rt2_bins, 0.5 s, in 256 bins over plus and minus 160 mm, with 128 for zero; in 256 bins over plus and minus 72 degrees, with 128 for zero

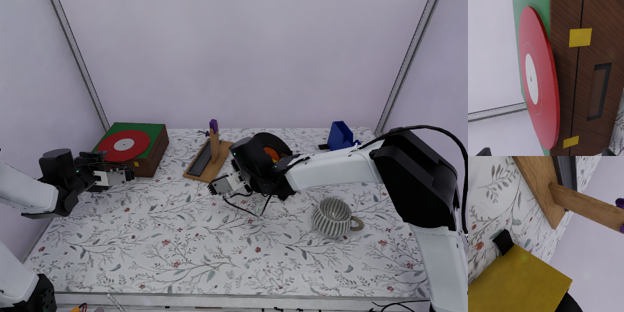R 411 -5 120, 83 22 -51, 38 45 81, 14. L 422 417 116, 94 -7 -34, -34 3 -94, 71. Camera -166 -6 654, 76 3 -65, 3 -100 -2

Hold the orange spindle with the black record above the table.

0 128 128 120 127 129 128 255 128 128 128 128 128 128 65
